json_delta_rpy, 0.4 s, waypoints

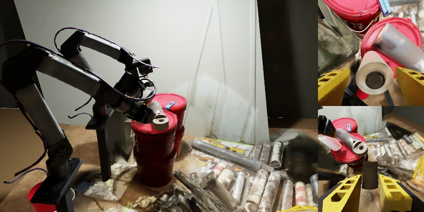R 266 9 136, 45 64 -63, 82 -57 1, 30. L 195 298 90, 20 21 -96, 76 -64 2, 92. Camera 385 -867 562, -7 92 -39, 100 8 0

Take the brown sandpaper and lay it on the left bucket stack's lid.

{"right": {"position": {"x": 8.9, "y": 122.2, "z": 13.0}, "rotation": {"roll": 11.4, "pitch": -8.3, "yaw": 1.2}, "grip": 0.29}, "left": {"position": {"x": -21.9, "y": -4.0, "z": 54.4}, "rotation": {"roll": -2.2, "pitch": 6.0, "yaw": 0.4}}}
